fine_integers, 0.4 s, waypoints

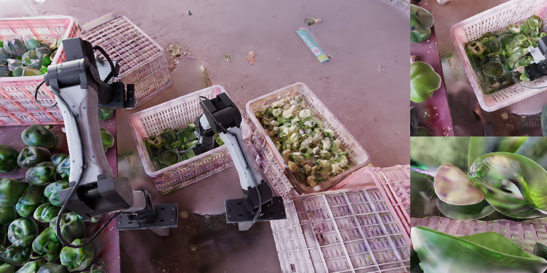R 320 -36 142, -18 7 -98, 33 -93 -13, 85. L 280 233 665, 47 -1 -88, -3 -100 -1, 98. Camera -180 -18 1202, 51 -1 -86, -6 -100 -2
32028,-3579,14249,-29815,-5319,2491,8463,27984,23315,66495,-30455,436,-7693,9820

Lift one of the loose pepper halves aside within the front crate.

36020,-3822,21249,-29899,-5514,2809,7914,27980,23314,66507,-30454,436,-7699,9820
